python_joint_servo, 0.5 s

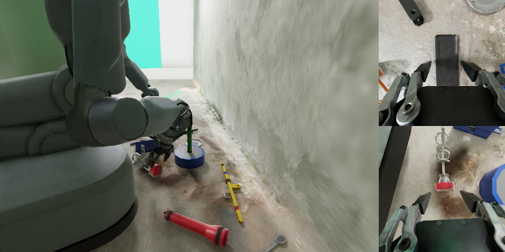R joints -72 66 -6 100 -45 -14 -67, 185 -15 78, -10 42 -90, 97 25 0, 73. L joints 18 -37 71 -64 -67 15 9, 426 369 14, 29 -18 -94, -55 -84 -1, 72. Camera -104 -749 558, 49 79 -36, 85 -52 0
right.servo_j([-1.258, 1.149, -0.109, 1.740, -0.792, -0.251, -1.177])
right.gripper.move(0.073)
left.servo_j([0.313, -0.640, 1.232, -1.116, -1.162, 0.255, 0.157])
left.gripper.move(0.072)

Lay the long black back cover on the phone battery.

right.gripper.move(0.074)
left.servo_j([0.324, -0.652, 1.232, -1.098, -1.166, 0.247, 0.160])
left.gripper.move(0.074)
